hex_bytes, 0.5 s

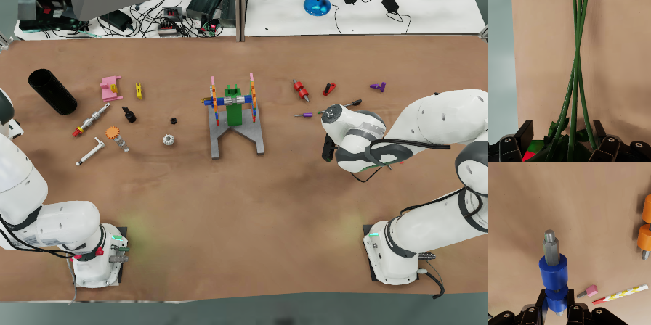R 450 1090 465, 53 84 -10, 25 -5 97, 26. L -987 1104 502, -58 81 0, 81 58 3, 65. Camera 1172, 0 92 39, 100 0 0

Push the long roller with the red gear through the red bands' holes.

82A74450D6697287F1FFD8767D573C800800800389
